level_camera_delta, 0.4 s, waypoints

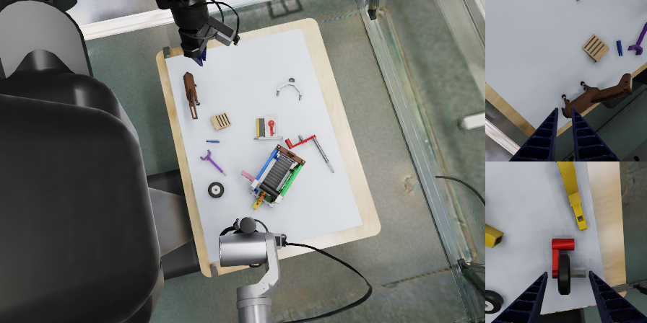R -8 963 -78, 0 100 1, -1 1 -100, 59. L -117 841 443, 11 96 -26, -33 -21 -92, 20. Camera 995, 0 99 17, 100 0 0

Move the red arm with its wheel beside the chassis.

R501501500499500500458 L500500500500500500501
